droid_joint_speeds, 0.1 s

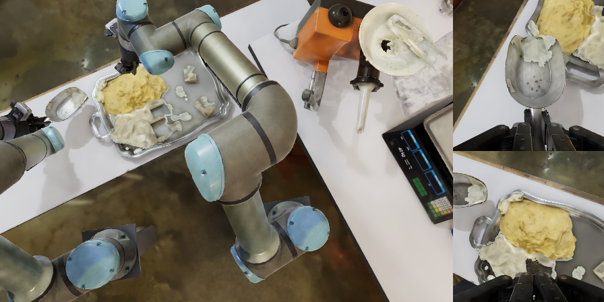R joints 111 -54 84 -117 -79 163, 556 141 244, -12 17 -98, 62 -76 -21, 1. L joints 109 -57 128 -172 -114 249, 457 465 126, 27 -34 -90, -78 -63 0, 14. Camera 100 6 1414, 13 -10 -99, -15 -99 8

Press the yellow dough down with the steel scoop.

[-0.01, 0.00, -0.01, 0.01, 0.00, 0.00, 1.00, 0.20, 0.26, -0.18, -0.03, -0.03, 0.21, 1.00]
